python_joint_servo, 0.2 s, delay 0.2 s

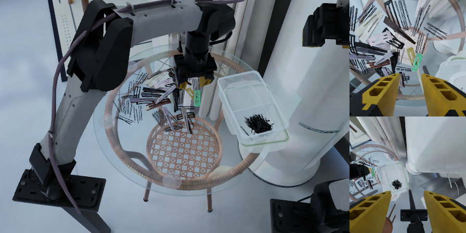R joints 16 79 97 -85 9 13, 276 -254 297, 42 -2 -90, 2 -100 4, 60. L joints -43 131 114 -75 0 -60, 322 14 72, -1 2 -100, 30 -95 -3, 41. Camera -199 1 695, 54 7 -84, 12 -99 0
right.servo_j([0.286, 1.382, 1.701, -1.477, 0.151, 0.231])
right.gripper.move(0.060)
left.servo_j([-0.744, 2.279, 1.996, -1.315, 0.000, -1.044])
left.gripper.move(0.041)

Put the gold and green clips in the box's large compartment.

right.servo_j([0.284, 1.367, 1.729, -1.481, 0.147, 0.231])
left.servo_j([-0.752, 2.310, 1.981, -1.265, 0.008, -1.056])
